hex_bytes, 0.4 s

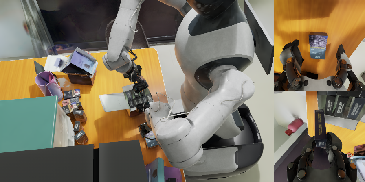R -11 954 704, 34 90 28, -86 42 -29, 26. L 55 1097 465, -11 98 13, 94 6 33, 85. Camera 1155, -1 84 54, 100 1 0

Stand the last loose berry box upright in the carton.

8AD7D58127B77AC78BFFF7B18088B87E38717F648C
